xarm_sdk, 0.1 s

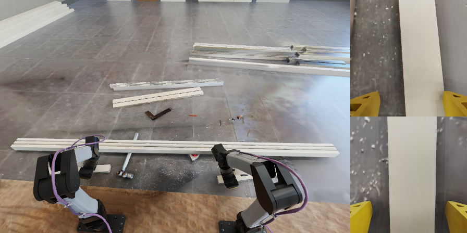R 238 -299 2, 8 -36 -93, -98 -18 -2, 68. L 236 478 15, -1 53 -85, 100 4 2, 56. Camera -123 -26 845, 69 4 -73, 5 -100 0
right.set_servo_cartesian([238.0, -298.9, 2.2, -179.0, -21.9, -80.3])
right.set_gripper_position(621)
left.set_servo_cartesian([236.0, 478.5, 14.7, 178.9, -31.8, 92.9])
left.set_gripper_position(510)

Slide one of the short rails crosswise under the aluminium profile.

right.set_servo_cartesian([233.0, -300.2, -4.1, -179.8, -21.9, -79.9])
right.set_gripper_position(626)
left.set_servo_cartesian([235.1, 482.3, 18.5, 180.7, -33.3, 92.0])
left.set_gripper_position(513)
